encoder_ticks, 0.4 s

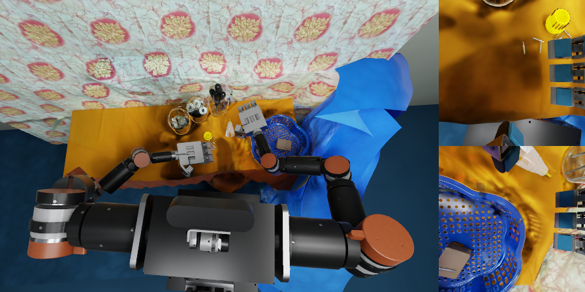R joints 156 -87 -24 77 -21 -64 -81, 501 -119 141, -2 -23 -97, -98 22 -3, 75, tips -100 -54 143, -122 -145 145, -95 -161 142, -67 -177 139. L joints -102 -70 -48 96 -75 -38 -114, 298 126 88, 3 27 -96, 73 -66 -16, 55, tips -102 59 139, -108 130 141, -80 143 138, -50 153 133. Camera 36 -15 1238, 31 2 -95, 7 -100 0
3823,1056,1774,2928,1806,1323,1131,75,-100,-54,143,-122,-145,145,-95,-161,142,-67,-177,139,889,1253,1497,3142,1198,1619,751,55,-102,59,139,-108,130,141,-80,143,138,-50,153,133

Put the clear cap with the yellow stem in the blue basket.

3792,927,1664,2688,1886,1364,1352,76,-99,-54,143,-123,-145,145,-95,-161,142,-67,-176,139,889,1253,1497,3142,1198,1619,751,57,-102,60,139,-108,129,141,-79,143,138,-50,153,132
